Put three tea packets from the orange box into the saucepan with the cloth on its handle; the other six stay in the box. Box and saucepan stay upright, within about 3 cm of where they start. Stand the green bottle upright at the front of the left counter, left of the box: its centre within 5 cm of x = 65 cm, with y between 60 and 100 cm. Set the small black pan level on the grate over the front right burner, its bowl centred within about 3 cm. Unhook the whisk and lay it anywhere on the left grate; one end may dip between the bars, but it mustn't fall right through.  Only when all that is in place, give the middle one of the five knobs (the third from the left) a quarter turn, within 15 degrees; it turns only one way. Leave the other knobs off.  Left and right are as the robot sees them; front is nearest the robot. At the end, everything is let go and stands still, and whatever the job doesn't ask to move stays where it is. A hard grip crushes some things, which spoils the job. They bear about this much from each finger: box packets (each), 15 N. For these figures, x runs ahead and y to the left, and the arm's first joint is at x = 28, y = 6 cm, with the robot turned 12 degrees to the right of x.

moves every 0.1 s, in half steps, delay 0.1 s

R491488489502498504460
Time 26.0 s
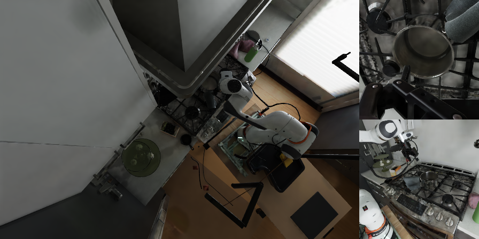C580 R566801361497593536431524431087e662745262

R482478479503496508460
R457446449508490521460
R435416419512484532460
R419390392516478543460
R412374378517478547471
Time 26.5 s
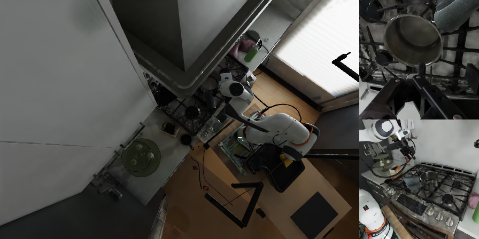C580 R559794355487591539433521428049e665747260

R412370373518478550481
R414372374516478551491
R411376377516476551500
R411378380515476550500
R408380380515476550500
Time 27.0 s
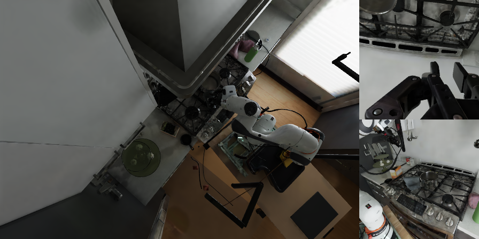C580 R540768330450574545442510419025e676753255

R408380380513476549500
R404378382513478549500
R403376383513478549500
R394378399513480549500
R384382414512482550500
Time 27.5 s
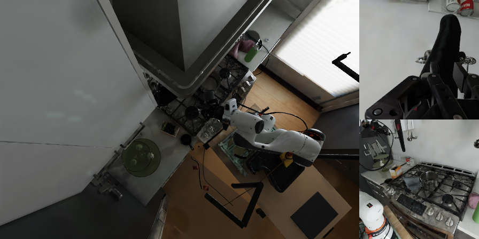C580 R522745308424548542453504412025e677754253

R367392448512488550500
R355400480511496552500
R350416520508504549500
R347426544507508546500
R358438559506512542500
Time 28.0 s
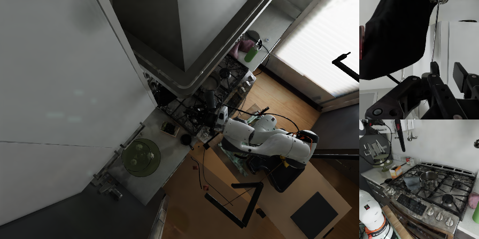C580 R499729302411518542457496410025e662751251

R371442563504512538500
R401452549501510530500
R429456533502506523500
R457464513501504514500
R477470499502500510500
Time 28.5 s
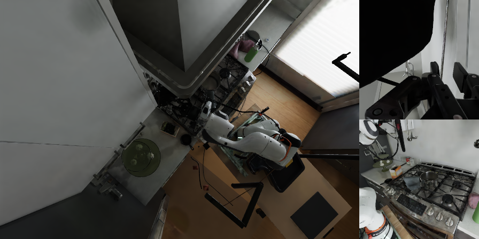C580 R482724313412503548452490413025e640750248

R487476494500500506500
R492480493
R493484496
R494486498
R493490499
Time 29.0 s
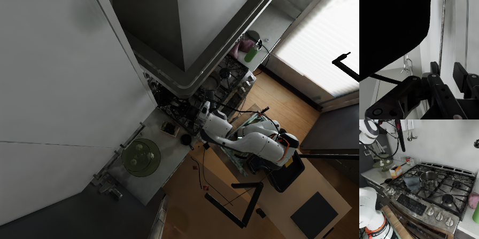C580 R481722312412501548452489413025e637751248

R496494502
R497496500
hold
hold
hold
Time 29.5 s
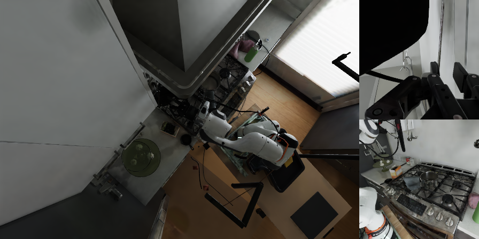C580 R480721312412500548452489413025e636751248

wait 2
R488500508
R477498514499500502500
R461498524
R451496529
R450492530
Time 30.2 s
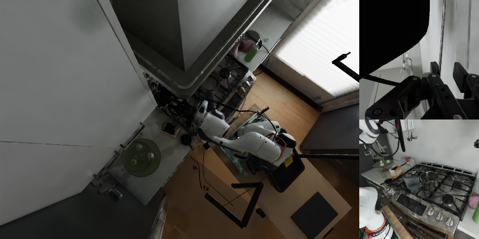C580 R477721314413500549451489413025e633751248

R451490526
R459488520
R464488514
R476490506497496503475
R486490501497496503475
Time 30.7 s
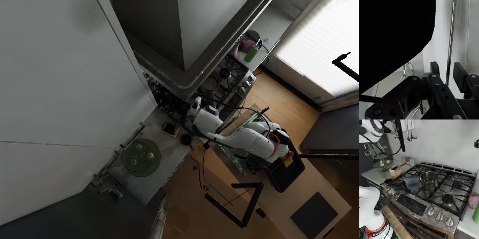C580 R469721319413500549451488414022e625750253

R493492496499496502478
R495494496499496502488
R495496496500498500493
R497496497500498500493
R497496497500498500493
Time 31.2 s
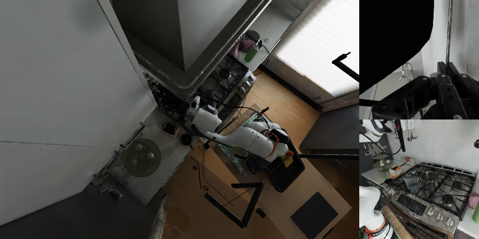C580 R469721319413500549452487413007e624750254

R498496499
hold
hold
hold
R503492503499500502493
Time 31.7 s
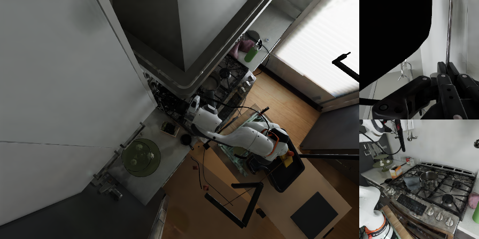C580 R468720319412500548452487413007e625750255

R505482504497500503493
R512478513492500506493
R520478523489500509493
R528484519488500508493
R536488507488500508493
R549496484490500505493
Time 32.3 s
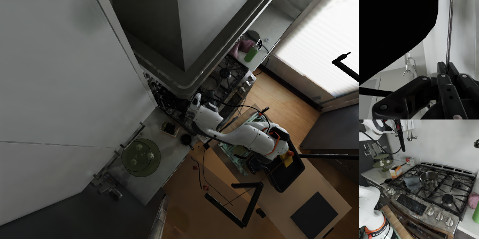C580 R470716322412498548453483414007e626749256

R559506466493500505493
R558512461495500503493
R560514465
R550512480
R539510492
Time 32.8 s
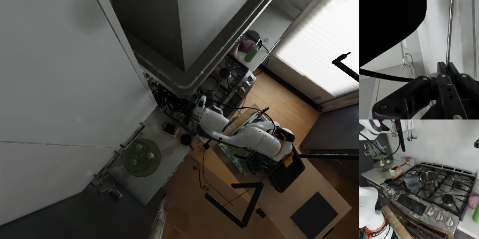C580 R476715315411499546455480413006e632748254

R531510501
R526508504
R524506505
R523504504
R520504501
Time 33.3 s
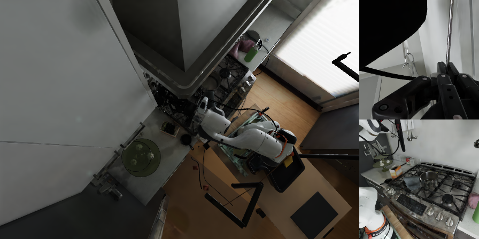C580 R479716316412499547454479414006e634749252

R513504498
R507504498
hold
hold
hold
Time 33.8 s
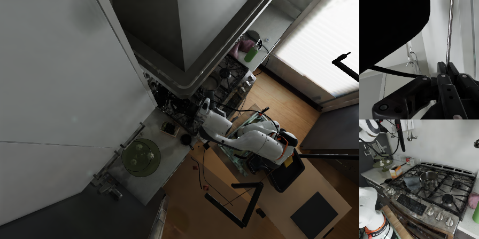C580 R481717315412498548453479414006e635750250

R496498502
R497498500
R496498499
R496498499
R496498499
R496498499
R496498499
R496498499
R496498499
R497498497
R497498497
R497498497
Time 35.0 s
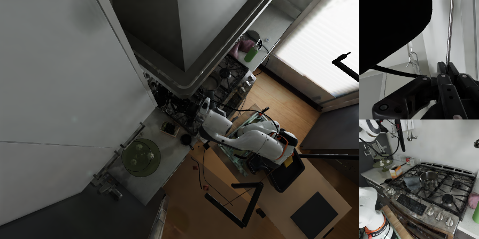C580 R481717316412498548453479414006e635750250

hold
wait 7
R514504491498502496493
R526510480495502493493
R561528458491502486493
R594546441486502480493
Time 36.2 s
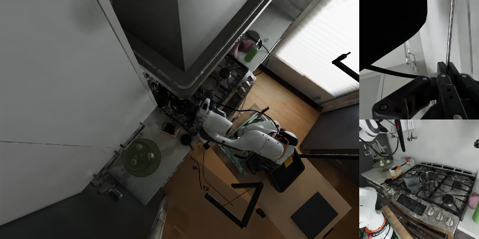C580 R481717312412501547454479414006e640749250

R610578447487502475493
R616604461487504473493
R605642499491504471493
R594668532494506468493
R584688552496504465493
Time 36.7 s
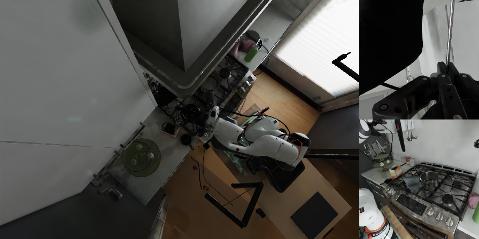C580 R494732304412518544453481414006e655750248

R579694561496504465493
R576692559496502465493
R576688556498502466493
R570686556496502465493
R565684559493502465494
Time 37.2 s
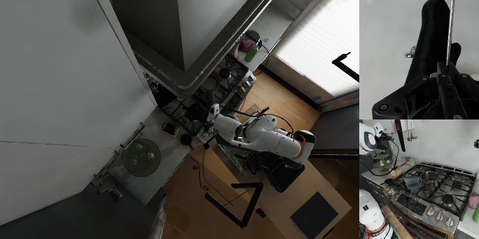C580 R505771314420541544449492414006e662749252

R551682569488504463493
R539680577483506459493
R522676588476510455493
R506670596471512454494
R489660610466516451494
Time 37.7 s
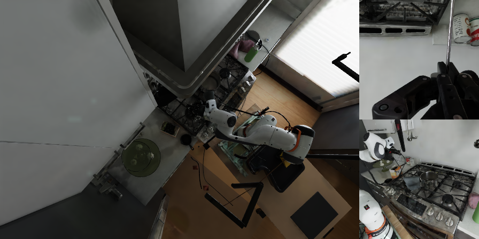C580 R512805327436565540444497417006e656745262

R472650624463520449494
R457640635457524446494
R446636638454528446494
R438634637453530448494
R434634633453532448494
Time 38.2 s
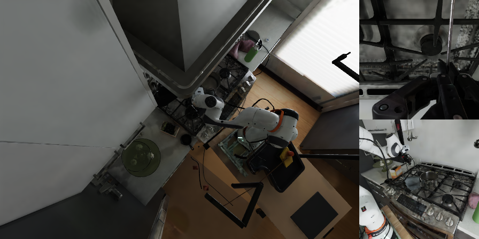C580 R508833348469591526434499425006e634743286

R438628611456532456493
R444620589460532460493
R457600561468530470493
R469580542477526475493
R478560526483522477493
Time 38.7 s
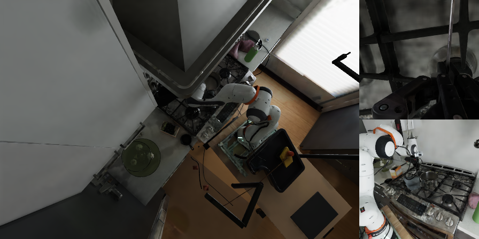C580 R500856362493600502425496434006e612754317

R486548517489520480493
R491540516490520481493
R496538517493520481493
R500528518498516485493
R503520518502514489493
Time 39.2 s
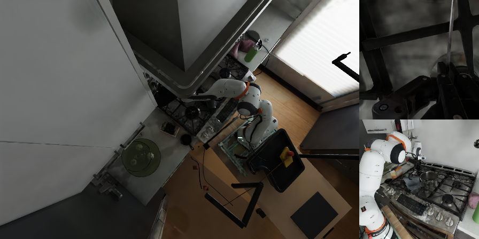C580 R497866362501600492421496439006e604764326

R505512515505512491494
R511508515507510492494
R511506515508510494494
R512506516508510494494
R512506516508510494494
R512506516508510494494
R512506516508510494494
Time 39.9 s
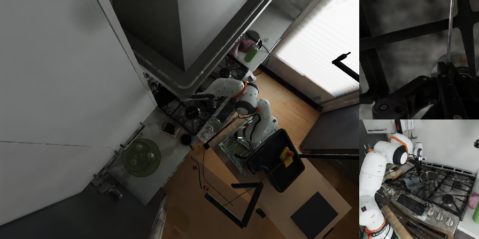C580 R496867362502600491420496440006e602766328

R512506516508510494494
R512506516508508494494
R512506516508508494494
R512506516508508494494
R512506516508508494517
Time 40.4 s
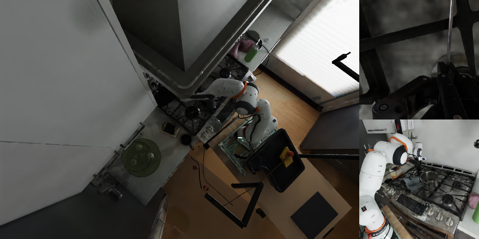C580 R496867362502600491420496440006e602766328

R512506516508508494517
R512506516505508494516
R509502508504506495507
R503496503
R501492498
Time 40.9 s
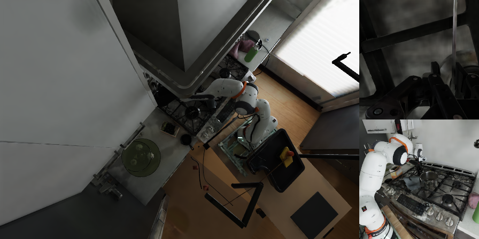C580 R498869365504600493418500443023e601767328

R501490498
R504492498
R506494500
R506496500
R504498498
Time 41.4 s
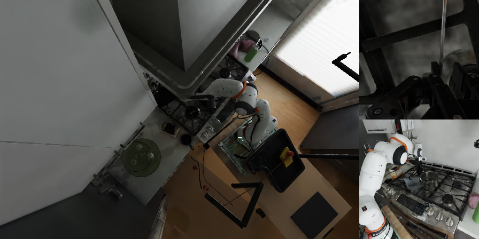C580 R497869364505600494417500444023e601766327

R507480495505498504500
R508462491512498508500
R518432476519502514500
R528412458528506519500
R551422423522518514500
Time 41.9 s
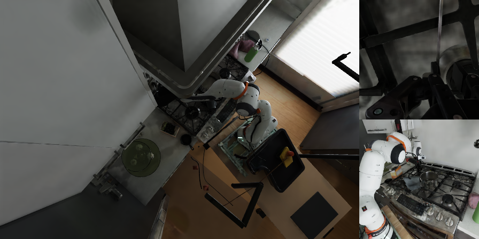C580 R496861364500600500417500444023e605761322

R572442393516528509500
R592472358505542504500
R602492334497552503500
R594494319490562502500
R581488313489566501500
